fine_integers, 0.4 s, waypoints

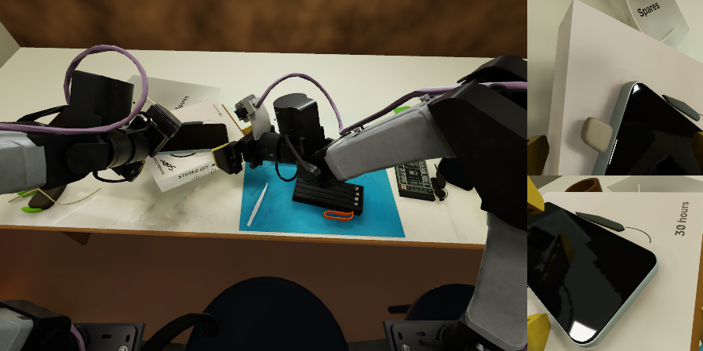R 379 70 84, 45 81 -37, 80 -55 -24, 94. L 358 227 107, 70 -4 -71, 50 -68 54, 94. Camera -1 9 512, 56 -2 -83, -1 -100 1
37929,6978,8442,-19826,-8410,-11439,9440,35804,22697,10676,24182,10275,9730,9440

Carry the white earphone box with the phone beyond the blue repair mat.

37915,4978,12442,-18474,-8973,-13107,9440,38769,17676,13176,23102,9519,9849,9440
